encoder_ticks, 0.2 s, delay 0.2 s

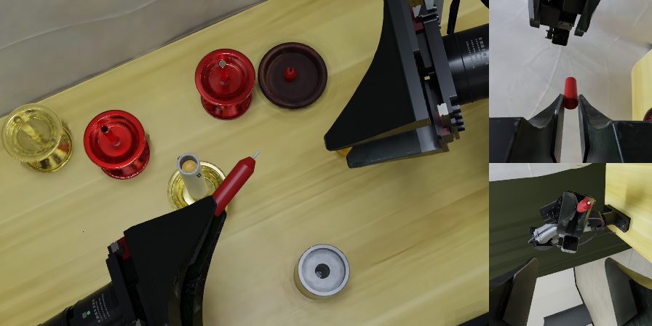R joints 6 74 83 -55 -64 47, 231 -118 371, 20 92 -33, -9 -31 -94, 74. L joints -38 73 26 70 43 53, 226 11 312, 11 -95 29, -32 -31 -90, 16. Camera 117 23 958, 22 -9 -97, -38 -92 0
2118,2894,2989,1417,1323,2587,74,1614,2875,2344,2844,2539,2648,16

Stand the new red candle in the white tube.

2120,2894,2989,1417,1321,2587,74,1620,2853,2355,2848,2544,2648,0
